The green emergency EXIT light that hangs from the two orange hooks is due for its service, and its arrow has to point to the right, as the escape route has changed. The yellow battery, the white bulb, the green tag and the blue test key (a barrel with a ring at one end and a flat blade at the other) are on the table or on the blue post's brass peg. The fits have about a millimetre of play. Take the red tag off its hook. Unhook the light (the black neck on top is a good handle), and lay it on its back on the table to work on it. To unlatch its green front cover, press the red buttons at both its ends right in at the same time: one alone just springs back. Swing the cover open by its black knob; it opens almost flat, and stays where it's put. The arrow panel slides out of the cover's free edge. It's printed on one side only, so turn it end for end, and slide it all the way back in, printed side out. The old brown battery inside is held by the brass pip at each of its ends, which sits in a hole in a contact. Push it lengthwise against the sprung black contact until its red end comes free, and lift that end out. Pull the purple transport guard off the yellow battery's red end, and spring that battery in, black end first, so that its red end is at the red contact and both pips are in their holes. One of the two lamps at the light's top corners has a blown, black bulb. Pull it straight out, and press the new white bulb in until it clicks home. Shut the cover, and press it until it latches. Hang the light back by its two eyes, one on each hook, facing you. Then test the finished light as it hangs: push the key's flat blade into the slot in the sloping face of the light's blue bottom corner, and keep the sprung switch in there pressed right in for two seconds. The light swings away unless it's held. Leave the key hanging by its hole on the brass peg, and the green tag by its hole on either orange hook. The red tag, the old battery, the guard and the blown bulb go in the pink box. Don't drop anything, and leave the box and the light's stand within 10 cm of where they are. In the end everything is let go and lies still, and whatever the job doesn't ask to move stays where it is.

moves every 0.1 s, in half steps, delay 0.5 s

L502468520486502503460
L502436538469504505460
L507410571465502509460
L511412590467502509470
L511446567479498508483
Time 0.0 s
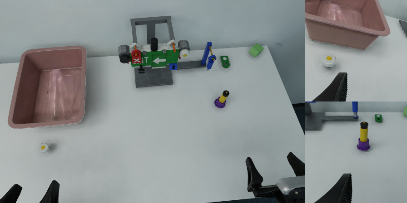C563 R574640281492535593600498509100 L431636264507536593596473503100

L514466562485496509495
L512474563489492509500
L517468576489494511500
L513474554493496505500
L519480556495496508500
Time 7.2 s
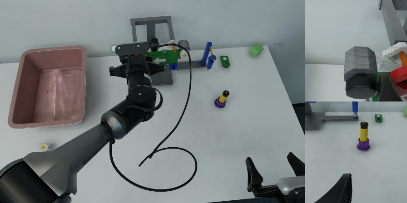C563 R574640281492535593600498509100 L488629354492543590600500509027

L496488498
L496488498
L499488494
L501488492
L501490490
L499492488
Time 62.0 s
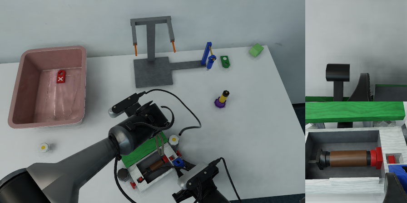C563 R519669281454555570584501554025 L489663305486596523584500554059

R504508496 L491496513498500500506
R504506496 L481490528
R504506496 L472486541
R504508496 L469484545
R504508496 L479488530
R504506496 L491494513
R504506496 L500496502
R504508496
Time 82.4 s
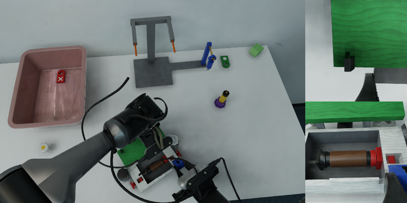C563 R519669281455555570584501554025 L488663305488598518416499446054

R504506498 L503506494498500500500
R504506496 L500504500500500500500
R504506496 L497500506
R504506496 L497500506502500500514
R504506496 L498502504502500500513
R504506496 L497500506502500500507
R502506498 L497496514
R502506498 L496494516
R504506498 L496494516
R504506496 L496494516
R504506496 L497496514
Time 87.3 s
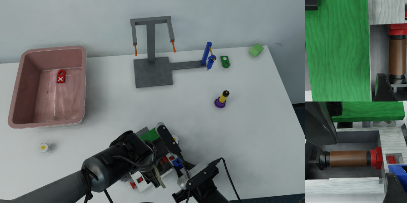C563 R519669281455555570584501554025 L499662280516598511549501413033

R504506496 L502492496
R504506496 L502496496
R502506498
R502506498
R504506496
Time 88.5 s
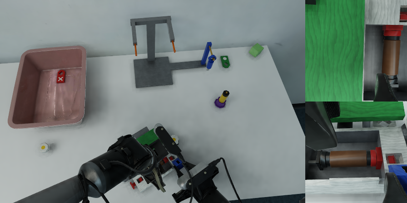C563 R519669281455555570584501554025 L500661279519598512554500416033

R504506496 L499542506
R504506496 L501544506
R504506498 L499532506
R504506498 L496522504
R504506496 L494514501
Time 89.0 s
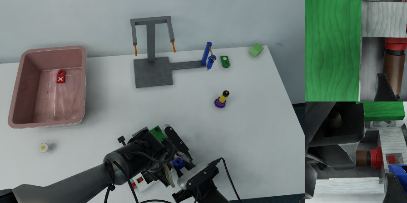C563 R519669281455555570584501554025 L503669280511599504554498416033

R502506496 L494512499
R502506496 L494512499
R504506498 L494512499
R504506498 L494510501500502504476
R504506498 L496506500500500502476
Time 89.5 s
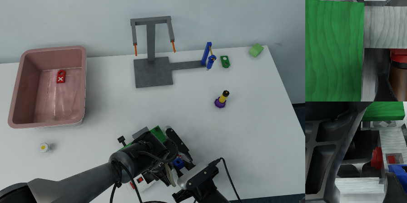C563 R519669281455555570584501554025 L504673280511599505554498416033

R504506496 L498504500500500502488
R504506496 L498504498500500500488
R502506496 L498502498500500500488
R502506498 L492504495498500502490
R502506498 L485504490
R502506498 L479506488497500506490
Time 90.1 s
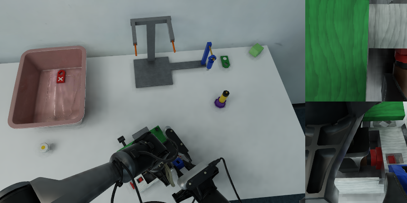C563 R519669281455555570584501554025 L503674281509599505553499415021

R502506498 L473508485495500508490
R502506496 L470510481493498507490
R504506496 L466512477491498509490
R504506496 L468512479493498509490
R504506498 L472510483493500509490
R502506498 L474510483493500509490
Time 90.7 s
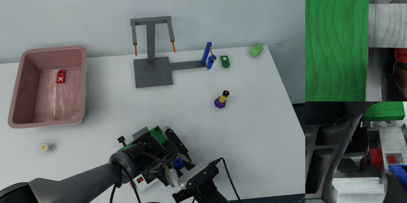C563 R519669281455555570584501554025 L503674281510599506553500415021

R502506496 L474510483491498509490
R502506498 L474512483491498509490
R502506498 L474508483498500500490
R502506496 L478506484503500490490
R502506496 L483502486508500483490
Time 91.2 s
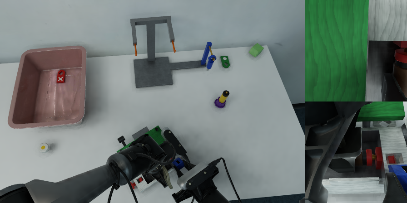C563 R519669281455555570584501554025 L502674280510599506553500415021

R502506498 L487502489510500481490
R502506498 L491502491510498481490
R504506498 L493500493510498481490
R504506496 L495498493510498479490
R502506496 L494498495510498479490
R502506498 L493500493503498486490
R502506498 L489504491
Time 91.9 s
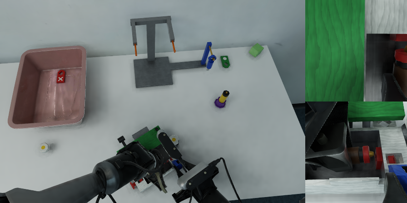C563 R519669281455555570584501554025 L502673280522597514552500415021

R502506496 L487508489
R502506496 L487508489496500504490
R502506496 L485508488495500506490
R504506498 L485508488495500506490
R504506498 L487506491496500504490
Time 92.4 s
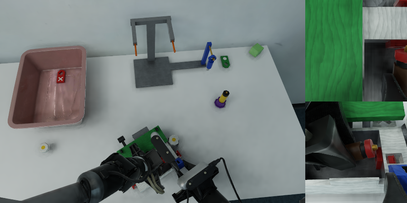C563 R519669281455555570584501554025 L503671280536590523553501415021

R504506498 L491506491496500504490
R502506496 L493504493
R502506496 L494504495
R502506498 L496504496
R504506498 L498504498
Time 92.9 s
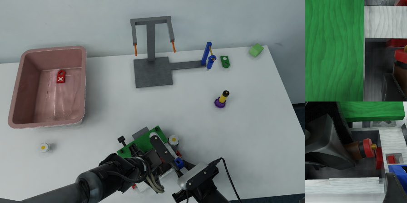C563 R519669281455555570584501554025 L503671280537590523554500416021

R502506498 L498504498
R502506498 L506496505503500494490
R502506496 L513490511509500489490
R504506496 L521486514511500487490
R504506496 L524480519509500487490
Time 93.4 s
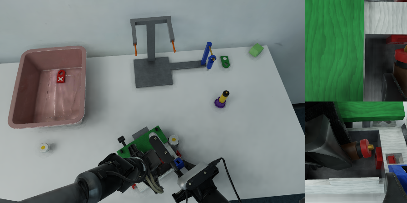C563 R519669281455555570584501554025 L502672280536591522554500416021

R504506498 L524474517507500491490
R502506498 L524466517507500493490
R502506498 L522438516505498494490
R502506498 L520410518507498495490
R502506498 L520404518509500493490
R510506501498500496530 L524384537511496489490
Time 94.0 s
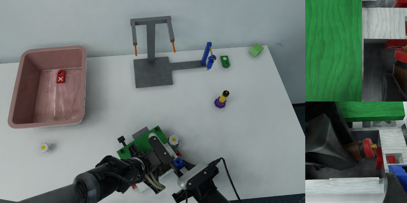C563 R519669281455555570584501554025 L503671280540589524553499415021

R516506504498504496530 L523376551514492485490
R516504506498506498524 L518378562516490485490
R497482510507502507505 L508396583518484486490
R491478511509500507500 L500414600518482484490
R489480509507500507500 L493428612520478484490
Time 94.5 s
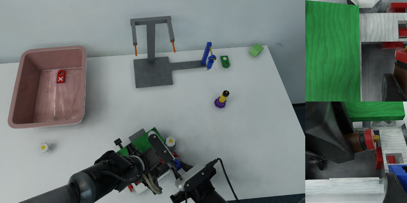C563 R517669280453555569583502556027 L501665278535592520553498415021

R489484507505500507500 L501440593520484484490
R496476498504500504500 L499446590520484484490
R501466490 L490446596520484486490
R506464484 L483442605520482486490
R508480481 L493446590520486486490
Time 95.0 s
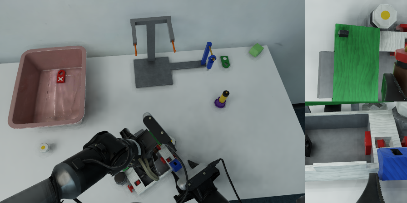C563 R521672280457560568584499554054 L498652287534591523559498419021

R510484479496496496500 L489446587520486486490
R512480477496496496500 L481444593520484486490
R511474475496496496500 L472440602521482486490
R510484481496496496500 L481444587521486486490
R506496484497496494500 L478446584521486488490
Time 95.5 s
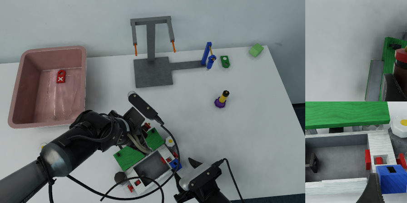C563 R521665280456555571585501552054 L491648300532590529568499427021

R499504488496494496500 L469446587521484490490
R499506490496494496500 L458444594521482490490
R497506490496496498500 L470446581521486490490
R495478487498494498500 L466450579521486490490
R497450488500496500500 L458452580519484492490
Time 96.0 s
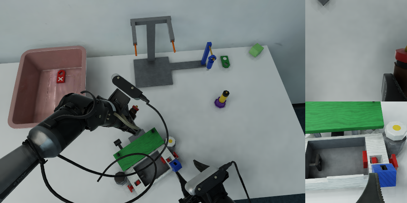C563 R523660278456555571585501552054 L483646311531589534575500434021

R499428488500496502500 L445452587519482492490
R497442492 L458454576521484492490
R484450502503496508479 L455456572521486494490
R471450513508494517479 L449458571519484494490
R462440520512492525489 L438458576519482494490
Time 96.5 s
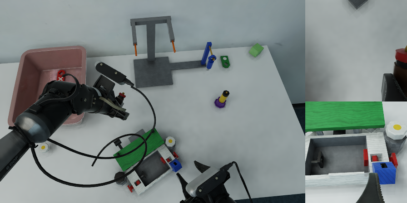C563 R523658276455556570584501554054 L473644321528588539581500442021

R466448517510494521500 L451458569519486494490
R466446515512492523500 L447462565519486496490
R468440517514490523500 L441464564518484498490
R466430519515490528500 L427466565518482498490
R471444513512492521500 L444464561518486498490
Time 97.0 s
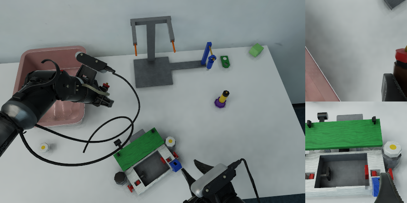C563 R522647277452552571584503555034 L461644329523588541587500451021

R473440511512490519500 L440466558518486498490
R475434514516490522500 L434466558518484498490
R474426516518488524500 L422468559518482498490
R477440512514490520500 L438464554518486498490
R479436508516488518500 L437466552518486500490
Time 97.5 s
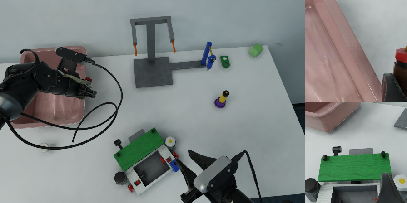C563 R517637281442538572580509559033 L447645334519589542592499461021

R483432508519488516500 L431468551518486500490
R483422508522486518500 L416470552518484500490
R485438507517488514500 L433468550518486500490
R490434503521486512500 L441484550518488502490
R492428503525484511500 L444502553516488502490
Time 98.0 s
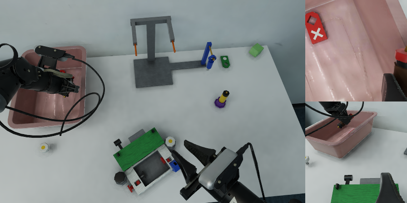C563 R514626284435523572575513564033 L434647338515590542595498470021

R494426501525484511500 L446510555516488502490
R496428498528484505500 L458522562516490504490
R500434496528486499500 L475524566518494506490
R504440496528486497500 L487522567518498506490
R502458498520490498500 L490502561520498506490
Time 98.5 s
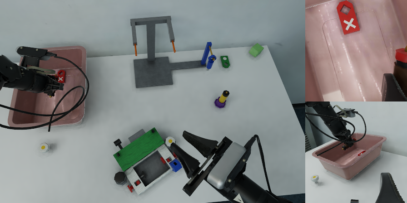C563 R512614286428508569569510571033 L421651339512591540598497478021

R502470498515492495500 L490494559521498506490
R504474498513496493500 L492488561521498506490
R506476501513496493500 L492488561521500506490
R504478500513498495500 L494486560521500506490
R504482500510498497500 L496482558521500506490
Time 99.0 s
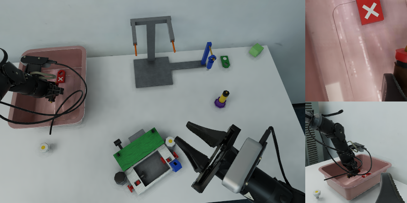C563 R513602286422496562562498578033 L416665341511593535598495483021

R504480500508498497500 L496478558521500506490
R504480502508498497500 L496478558521500506490
R504480502508498497500 L496476558521500506490
R504482502508498497500 L496480556521500506490
R502482502506500499500 L497482552520500506490
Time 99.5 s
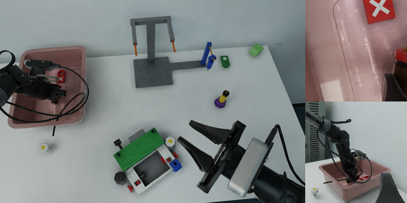C563 R514600285419495559559488580033 L415671343510594533598495483021

R500484502 L495482550520498506490
R500484502 L495482548520498506490
R500486502 L495482546520498506490
R500486502 L495482546520500506490
R500488502 L496482544520500504514
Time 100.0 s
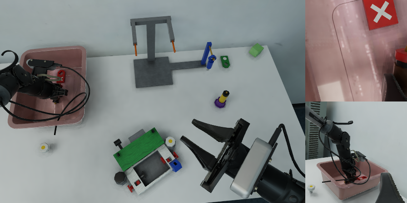C563 R515599285418495558558483580033 L415672344510594534598496482021

R500492502 L496482544518500504514
L496482538516500504510
L499476528514500503500
L500476518510500501500
L501482510
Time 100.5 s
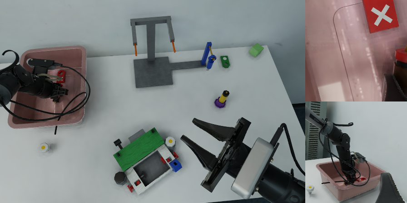C563 R515597286419494558558482580033 L415673345509593535598497483022

L500486504
L500488502
L500492500
L500496500
hold
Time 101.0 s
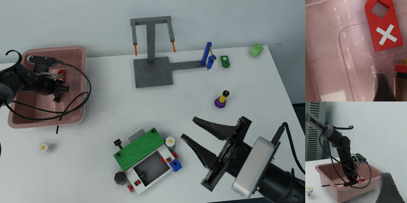C563 R515597286419494558558482579033 L415673350508591540598499483033

hold
hold
L495452487504498500500
L492404475508498499500
L507374469512500497500
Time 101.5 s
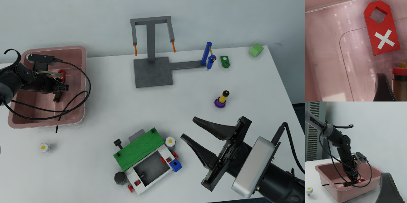C563 R515597286419494558558482579033 L415671350508591542598499483033

L519370468515504495500
L544416480513506495500
L567456495511510495500
L582484504511512495500
L566498505506510497500
L566500507508508497500
L571502509510508497500
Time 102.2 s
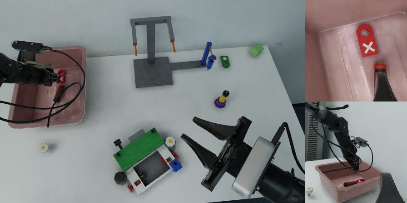C563 R515597286419494558558482579033 L417648348509586551598500482033

L583502510513510495500
L567504509510508497500
L568502505510508497500
L572500503511508495500
L584500502513510495500
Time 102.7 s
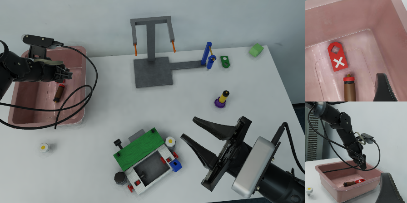C563 R515597286419494558558482579033 L430643349515582556597499475033

L568500501510508497500
L569500497510506497500
L573500493511506495500
L583498492513508495500
L565500494509506495500
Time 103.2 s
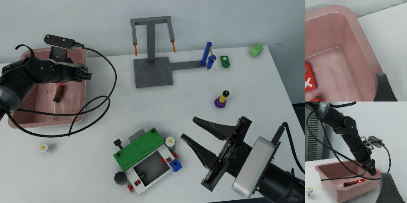C563 R515597286419494558558482579033 L445643351521576561595499468033

L565500490509506495500
L570500487511506495500
L582500482513508495500
L566500484508506497500
L564498480509506495500
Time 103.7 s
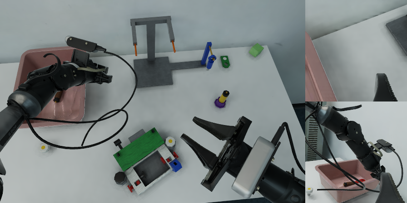C563 R515597286419494558558482579033 L461641350528571565592499462033

L567498477511506495500
L577496474513506495500
L562498478508506497500
L561498474508504497500
L563498468511504495500
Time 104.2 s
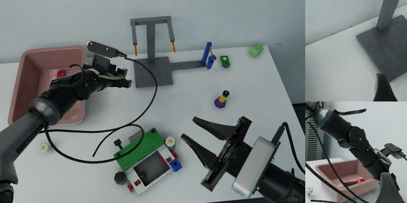C563 R515597286419494558558482579033 L476640347534565568590499457033

L572496463513506495500
L557498470510506497500
L556498467508504497500
L558496462509502495500
L569496453511504495500
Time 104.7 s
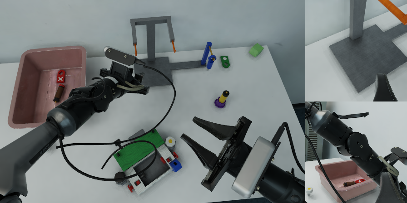C563 R515597286419494558558482579033 L490639343539559571588498453033

L554498463508502497500
L554502465508504497500
L558506466510504497500
L570512459510504497500
L556518467508502499500
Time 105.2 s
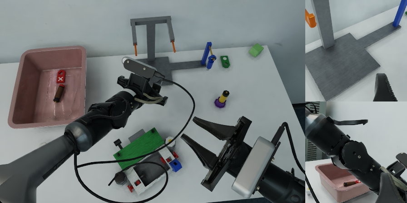C563 R515597286419494558558482579033 L503637335545552573586498449033

L559532478506502499500
L564540486506502499500
L576542487508502499500
L561530490506502499500
L558536500504500498513
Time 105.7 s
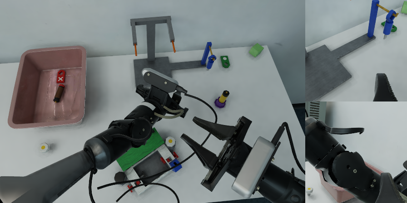C563 R515597286419494558558482579033 L517634327550544575584499445033

L559546510504500498513
L567558513506500499506
L552550507
L550554507
L551558511504500498500
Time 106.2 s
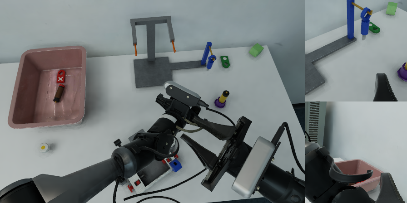C563 R515597286419494558558482579033 L530640324552540576583500444036

L555566514
L543558508
L536554502
L530548501502500500500
L526544501
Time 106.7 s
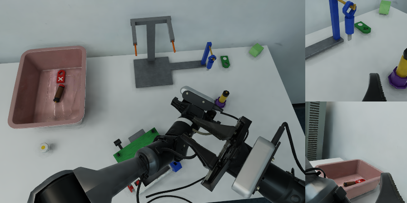C563 R515597286419494558558482579033 L542648326553537576582500443046

L522542500
L518536500502500500500
L514532499
L512528499
L512528497
